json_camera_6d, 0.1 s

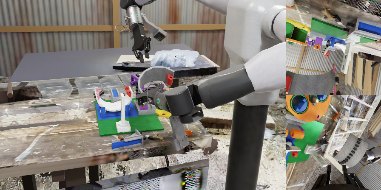R 5 -141 1190, 18 89 -42, 57 -44 -69, 24. L -1 -6 1014, -40 -13 91, -85 41 -32, 7. Camera 531, 0 -93 -36
{"right": {"position": [0.005, -0.141, 1.190], "rotation": [0.803, 0.115, 0.585, 0.568, -0.443, -0.693], "gripper": 0.024}, "left": {"position": [-0.001, -0.006, 1.014], "rotation": [0.336, 0.901, 0.273, -0.852, 0.414, -0.319], "gripper": 0.007}}

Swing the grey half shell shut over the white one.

{"right": {"position": [0.020, -0.140, 1.171], "rotation": [0.881, 0.078, 0.467, 0.444, -0.474, -0.760], "gripper": 0.019}, "left": {"position": [-0.001, -0.005, 1.014], "rotation": [0.336, 0.901, 0.274, -0.852, 0.415, -0.319], "gripper": 0.000}}
